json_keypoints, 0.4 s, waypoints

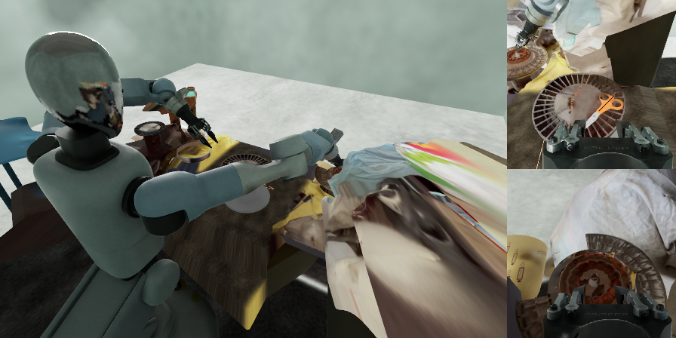R 820 -464 75, 62 -26 -74, -38 -93 1, 42. L 500 24 229, 1 -77 -64, -100 3 -4, 42. Camera -319 -633 841, 71 40 -58, 49 -87 0
{"right": {"points": [745.9, -433.4, 163.5, 831.9, -435.8, 74.5, 808.7, -492.8, 74.8]}, "left": {"points": [499.5, 116.9, 305.8, 469.2, 25.1, 228.2, 531.2, 23.5, 230.8]}}

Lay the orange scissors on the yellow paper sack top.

{"right": {"points": [695.5, -415.0, 226.0, 783.7, -413.8, 139.0, 762.9, -472.0, 139.1]}, "left": {"points": [530.4, 69.0, 310.0, 479.5, -3.9, 223.7, 538.7, -21.8, 226.1]}}
